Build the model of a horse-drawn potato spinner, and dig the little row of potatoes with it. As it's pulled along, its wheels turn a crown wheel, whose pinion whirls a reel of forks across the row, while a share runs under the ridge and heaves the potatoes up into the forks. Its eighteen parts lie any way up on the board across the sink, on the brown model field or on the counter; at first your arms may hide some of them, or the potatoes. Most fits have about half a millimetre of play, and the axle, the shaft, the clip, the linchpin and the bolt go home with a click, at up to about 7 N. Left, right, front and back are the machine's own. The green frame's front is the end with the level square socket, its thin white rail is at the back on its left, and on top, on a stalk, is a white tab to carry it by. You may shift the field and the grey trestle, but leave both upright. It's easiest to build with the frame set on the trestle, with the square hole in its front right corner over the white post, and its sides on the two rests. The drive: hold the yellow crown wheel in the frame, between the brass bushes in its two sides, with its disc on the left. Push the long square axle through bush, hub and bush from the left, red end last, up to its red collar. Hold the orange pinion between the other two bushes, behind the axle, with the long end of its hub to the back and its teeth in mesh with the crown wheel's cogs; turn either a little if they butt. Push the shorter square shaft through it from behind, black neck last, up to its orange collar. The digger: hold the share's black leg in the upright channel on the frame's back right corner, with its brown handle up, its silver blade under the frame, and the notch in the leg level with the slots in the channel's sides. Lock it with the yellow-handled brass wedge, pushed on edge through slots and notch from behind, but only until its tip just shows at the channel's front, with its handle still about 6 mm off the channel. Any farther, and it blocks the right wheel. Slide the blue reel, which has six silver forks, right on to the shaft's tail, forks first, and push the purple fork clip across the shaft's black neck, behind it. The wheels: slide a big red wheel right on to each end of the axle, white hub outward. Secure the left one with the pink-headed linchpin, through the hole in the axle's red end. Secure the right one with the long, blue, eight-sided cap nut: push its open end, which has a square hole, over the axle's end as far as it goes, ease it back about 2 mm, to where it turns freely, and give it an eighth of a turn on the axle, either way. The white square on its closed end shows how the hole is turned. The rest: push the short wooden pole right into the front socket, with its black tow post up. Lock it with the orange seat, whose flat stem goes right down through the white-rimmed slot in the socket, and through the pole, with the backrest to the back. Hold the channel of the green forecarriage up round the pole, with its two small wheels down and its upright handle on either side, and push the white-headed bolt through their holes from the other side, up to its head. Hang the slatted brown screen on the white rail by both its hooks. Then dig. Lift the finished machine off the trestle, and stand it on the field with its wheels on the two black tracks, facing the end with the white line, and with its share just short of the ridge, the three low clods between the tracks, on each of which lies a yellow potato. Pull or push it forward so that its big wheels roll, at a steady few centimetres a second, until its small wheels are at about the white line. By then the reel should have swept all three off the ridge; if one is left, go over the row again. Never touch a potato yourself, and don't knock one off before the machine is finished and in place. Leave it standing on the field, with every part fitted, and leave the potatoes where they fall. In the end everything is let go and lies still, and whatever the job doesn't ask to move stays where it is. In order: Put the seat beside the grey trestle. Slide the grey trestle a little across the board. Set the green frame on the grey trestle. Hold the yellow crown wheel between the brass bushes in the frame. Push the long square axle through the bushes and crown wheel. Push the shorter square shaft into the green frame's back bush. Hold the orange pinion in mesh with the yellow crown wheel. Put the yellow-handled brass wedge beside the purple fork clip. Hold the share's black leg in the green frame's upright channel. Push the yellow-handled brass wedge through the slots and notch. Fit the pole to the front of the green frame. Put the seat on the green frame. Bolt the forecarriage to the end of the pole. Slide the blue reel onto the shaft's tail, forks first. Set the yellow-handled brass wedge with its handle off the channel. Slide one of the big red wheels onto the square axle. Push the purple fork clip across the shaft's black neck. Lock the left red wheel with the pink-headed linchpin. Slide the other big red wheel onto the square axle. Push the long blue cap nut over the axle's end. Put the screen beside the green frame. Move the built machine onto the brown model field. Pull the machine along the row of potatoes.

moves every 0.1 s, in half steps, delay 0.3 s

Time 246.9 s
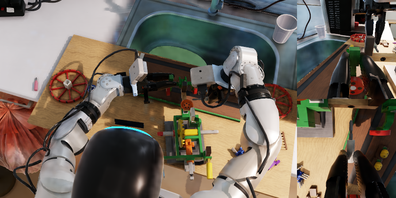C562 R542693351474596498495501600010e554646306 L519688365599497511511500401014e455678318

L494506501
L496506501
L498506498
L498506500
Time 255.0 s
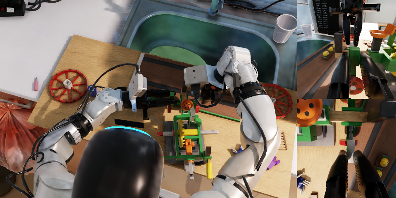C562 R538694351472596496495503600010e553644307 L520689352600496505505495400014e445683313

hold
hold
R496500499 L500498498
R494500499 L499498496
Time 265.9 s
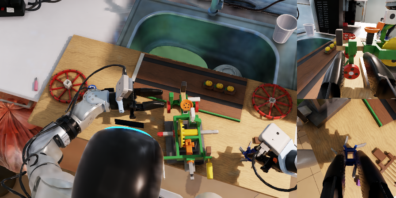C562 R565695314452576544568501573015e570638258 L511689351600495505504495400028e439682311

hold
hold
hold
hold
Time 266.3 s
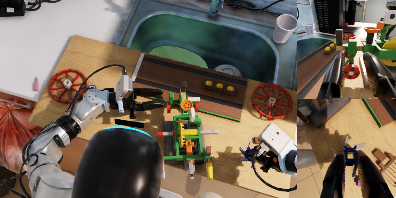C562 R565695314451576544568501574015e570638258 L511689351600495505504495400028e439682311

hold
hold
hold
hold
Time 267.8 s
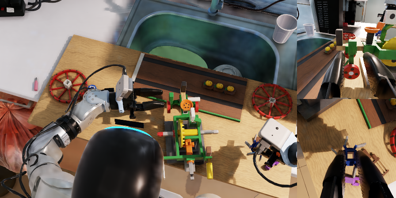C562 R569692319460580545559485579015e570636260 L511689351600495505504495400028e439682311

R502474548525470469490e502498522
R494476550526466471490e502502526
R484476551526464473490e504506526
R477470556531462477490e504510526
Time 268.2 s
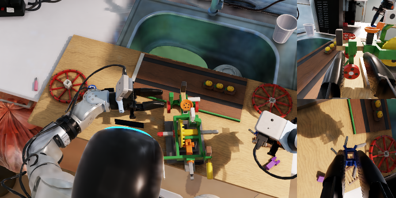C562 R571689326467581549542466584015e570635264 L511689351600495505504495400028e439682311

R467464560535460480490e504514524
R463466557536462484490e504518524
R458466552537462488490e506522521
R455466546537462492490e505526519
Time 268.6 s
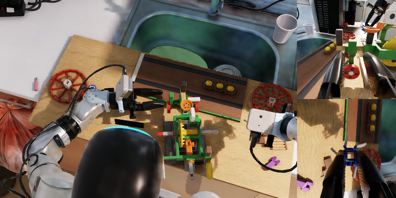C562 R569688333468580551520453586015e571635269 L511689351600495505504495400028e439682311

R456468540538464496490e505528517
R457468533538466500490e504530513
R461470525537470502490e504532510
R468474515535474504490e505534503
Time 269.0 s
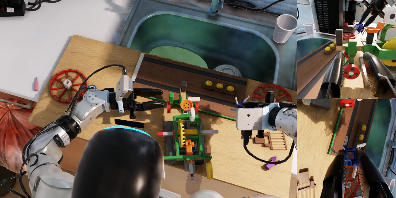C562 R560687341459572555494437578015e572640274 L511689351600495505504495400028e439682311

R473472510535478506490e504536499
R481474505534482507490e503536493
R489476498532486509490e502536489
R499476492532490509490e502534486
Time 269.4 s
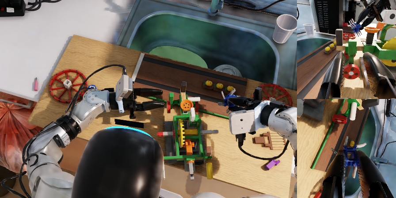C562 R553686344447561559483424563015e572647276 L511689351600495505504495400028e439682311

R506480487530494509490e501534482
R514482484526498508490e498532478
R519484479524500508490e498530476
R524486476521502507490e498528474
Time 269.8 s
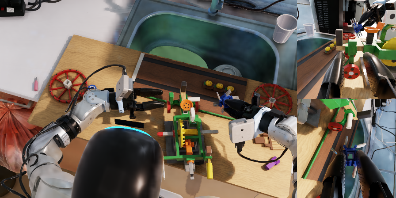C562 R550686343438547563485414549015e572655274 L511689351600495505504495400028e439682311

R528490471519504507490e495526472
R529492469517506505490e495522470
R531492467515508504490e495518468
R531494467512508502490e495514470
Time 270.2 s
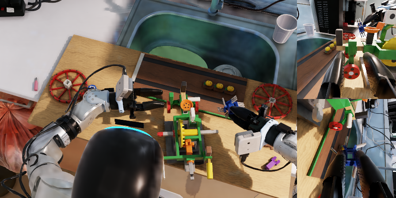C562 R553686339436538568490409541015e572660270 L511689351600495505504495400028e439682311

R529496467511508502490e495512472
R525496468509508503490e496510474
R523498468507508503490e496508474
R520496472504506501490e497504480
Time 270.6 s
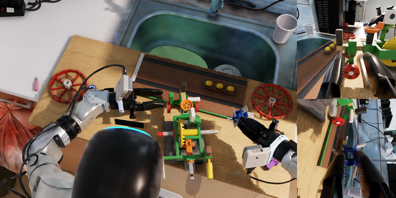C562 R559688332440530574496406534015e571665264 L511689351600495505504495400028e439682311

R515496477504504499490e497502484
R509496482504502499490e498500488
R506496489e499500492
R501496494e499498496
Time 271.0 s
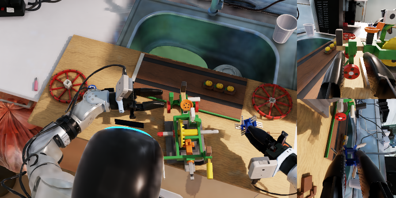C562 R563689327444527578500405532015e570667260 L511689351600495505504495400028e439682311

R499496496
R498494498
R498496498
R498496498
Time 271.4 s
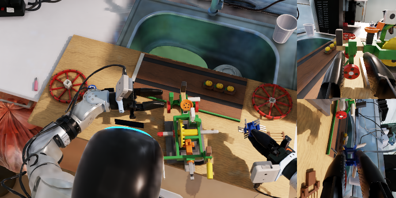C562 R565689325445526579500405531015e569668258 L511689351600495505504495400028e439682311

R498496498
hold
hold
hold
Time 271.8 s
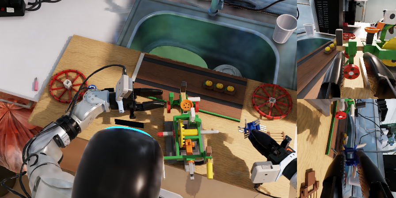C562 R565689325444526579500405531015e569667258 L511689351600495505504495400028e439682311

hold
hold
hold
R499492484502502500490
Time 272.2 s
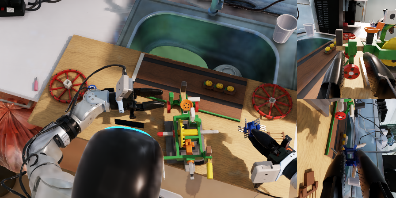C562 R565688325444526579500405531016e569667258 L511689351600495505504495400028e439682311

R499482468506504499490
R500456439518510499490
R499434419530512497490
R498420401538514494490
R495414395539512490490
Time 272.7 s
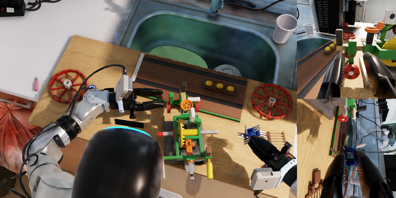C562 R564688320445526580501405531016e568666252 L511689351600495505504495400028e439682311

R477430394534508486490
R457446400530504483490
R427476415523496478490
R409506426514490473490
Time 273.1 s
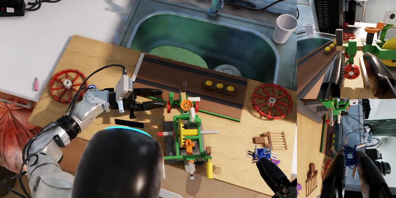C562 R564678304452512587503401515015e561666237 L511689351600495505504495400028e439682311

R405546451503480469490
R410578470493474467490
R423600490485470468490
R431608501481470471490
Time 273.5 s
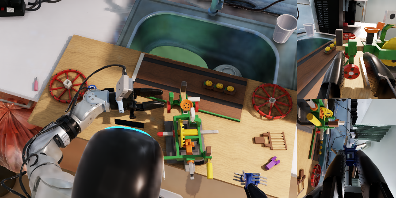C562 R553671289453500588494400497015e547666225 L511689351600495505504495400028e439682311

R438588508482478479490e484510501
R441564514488488486490e481500493
R446536517493496495490
R447516521
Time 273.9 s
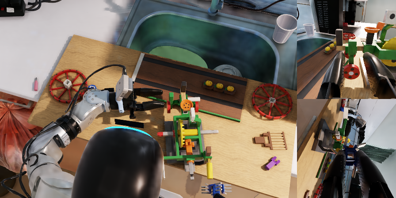C562 R538684286438513578476403497015e539673226 L511689351600495505504495400028e439682311

R465508512
R482504503e493492493
R494504499e501488492
R496504501
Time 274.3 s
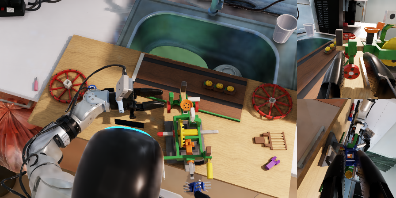C562 R529692289435521573470405500016e536675226 L511689351600495505504495400028e439682311

R498502500
R498504498
R498504498
hold
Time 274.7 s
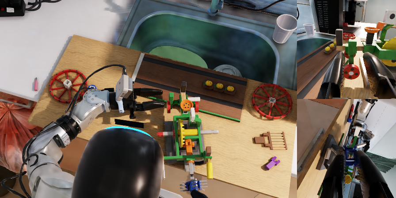C562 R527692290434520573470405500016e536674225 L511689351600495505504495400028e439682311

hold
hold
hold
hold
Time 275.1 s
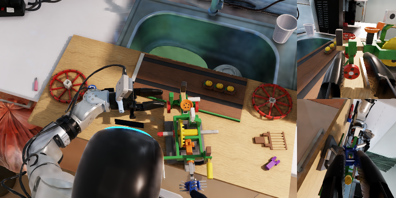C562 R526692290435520573471404500016e535674225 L511689351600495505504495400028e439682311

hold
R500500502500500498490
R500500502499498496490
R501498504501498492490
R501500508500496488490e521478492
R502500510502496488490e525474492
R500500510501496492490
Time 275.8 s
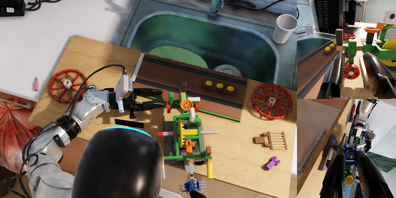C562 R526693290435522573469405502016e536674225 L511689351600495505504495400028e439682311

R500498510
R499498504
hold
hold
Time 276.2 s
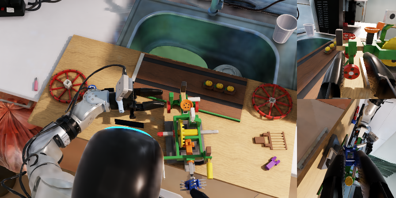C562 R527694291435527571463407501016e539671224 L511689351600495505504495400028e439682311

hold
R500498502502500498490
hold
R500500502503500495490
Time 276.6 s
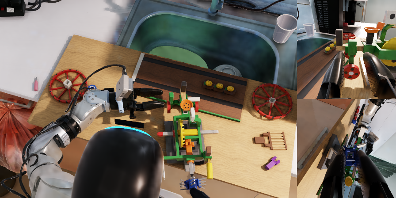C562 R527693291435527571463407501016e539671224 L511689351600495505504495400028e439682311

R502500502503500493490
R503502504501502494490
R503500506
R501500506e506494499
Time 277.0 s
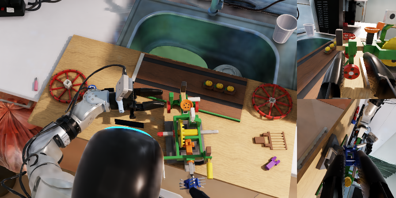C562 R526693292435527571462408500016e539671224 L511689351600495505504495400028e439682311

R501498506e508494499
R499500506
R499500506
R499500508
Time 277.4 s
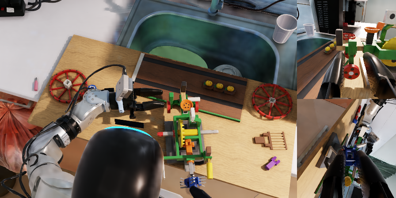C562 R527693293436528572459409500016e539671224 L511689351600495505504495400028e439682311

R500500510
R500500512
R500500512
R500500512
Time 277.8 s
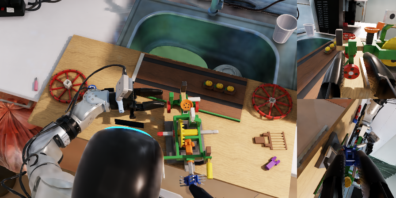C562 R526693294436528572459409500016e540670225 L511689351600495505504495400028e439682311

R500500512
R500500512
R500500512
R500500514
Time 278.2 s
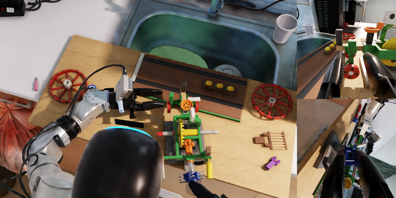C562 R526693296436529572459409500016e542671226 L511689351600495505504495400028e439682311

R501500516
R500500500
R500500500500500500490
hold
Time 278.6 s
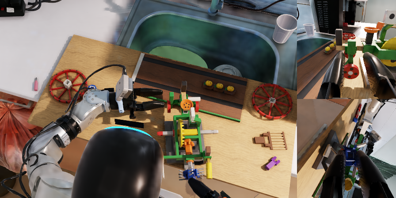C562 R526693297436529571460408501016e543672227 L511689351600495505504495400028e439682311

hold
hold
hold
hold
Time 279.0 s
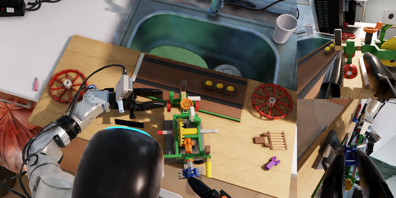C562 R526693298435529571460408500016e544672227 L511689351600495505504495400028e439682311

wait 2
R500500502
R499500504
R499500508502502498490
R498500512
R499500518503504493490
R500500500500500500490
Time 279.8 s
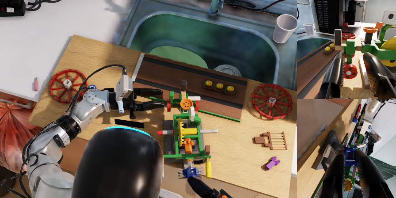C562 R526693298435529571460408501016e544672227 L511689351600495505504495400028e439682311

R500500500
hold
hold
hold
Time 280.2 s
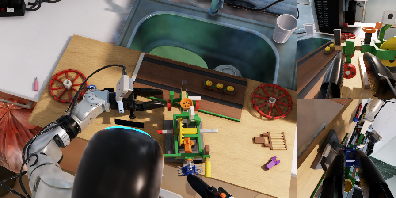C562 R525693299436529571459409501016e544673228 L511689351600495505504495400028e439682311

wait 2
R500502502
R501502504
R501500504
R501500504
R501500504
R503498504502504498490
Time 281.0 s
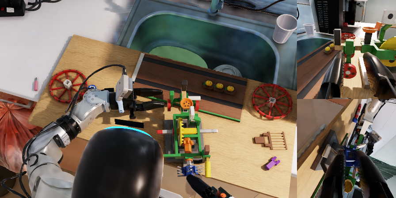C562 R525693299435528571460408500016e545673228 L511689351600495505504495400028e439682311

R505496505504506497490
R507496505506508499490
R505496503506506499490
R503496506
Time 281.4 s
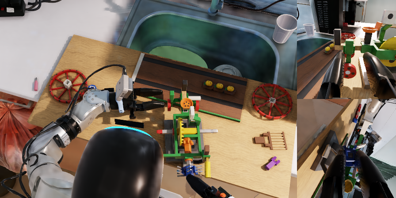C562 R525693299435529571460408501015e545673228 L511689351600495505504495400028e439682311

R503498508
R504498512
R504496510
R504496510
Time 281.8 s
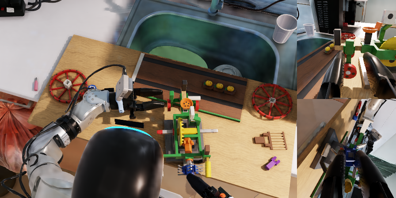C562 R525693300437528573460409500015e543674228 L511689351600495505504495400028e439682311

R504496510
R504496510
R503496508
R503496508
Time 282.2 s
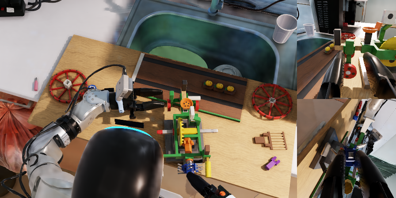C562 R525693301437528572459409500015e544674228 L511689351600495505504495400028e439682311

R504496510
R504496510
R503496508
R503496506
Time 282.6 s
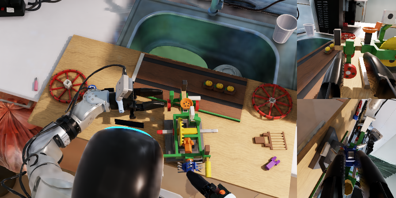C562 R525693302437528572459409500015e544674229 L511689351600495505504495400028e439682311

R503496508
R503496508
R504496510
R500500500500500500490
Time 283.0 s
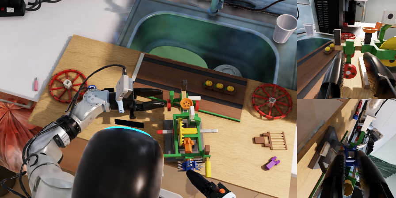C562 R525693302437528572459409500016e545675229 L511689351600495505504495400028e439682311

hold
hold
hold
hold
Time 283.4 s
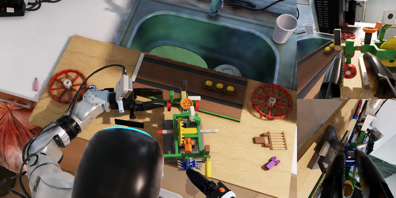C562 R525693303437528572459409500016e545675230 L511689351600495505504495400028e439682311

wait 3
R500500502
R501500504
R499500508
R499500508
R499500508
R499498506
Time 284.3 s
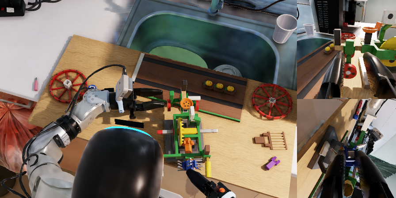C562 R525693303437528572459409500016e545675230 L511689351600495505504495400028e439682311

R501500506
R501500506
R503498504
R503498504
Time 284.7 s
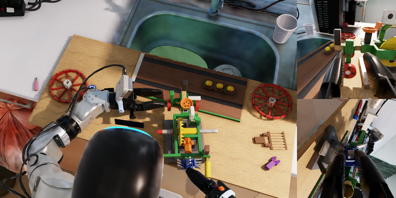C562 R525693303437528572459409500016e546675230 L511689351600495505504495400028e439682311

R503498504502502502490
R503498506
R503498506
R503498504
R503498504
R503498504
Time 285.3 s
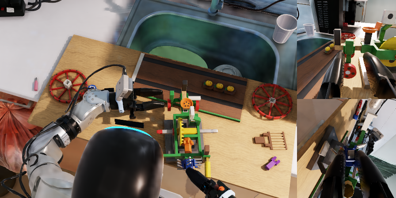C562 R525693303437528572460409500016e546675230 L511689351600495505504495400028e439682311

R503498504
R502498502
R500500500500500500490
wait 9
R500500500500500500516
R500500500500500500516
R498500498500500500512
R495502495
R495502495
R495502497
